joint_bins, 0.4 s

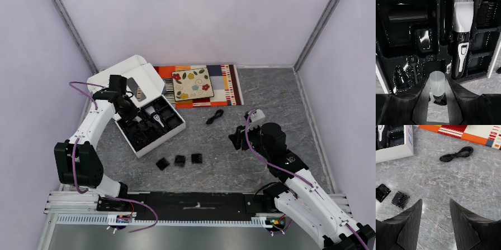R joints 26 38 30 -15 -7 9, 231 -158 176, 76 53 -39, 49 -85 -19, 40. L joints -4 87 73 -50 1 -43, 336 251 134, 41 -5 -91, 56 -77 30, 19. Camera -165 -4 944, 49 4 -87, 1 -100 -3

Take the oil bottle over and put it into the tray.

128 127 128 126 129 125 119 141 146 138 123 118 144 38
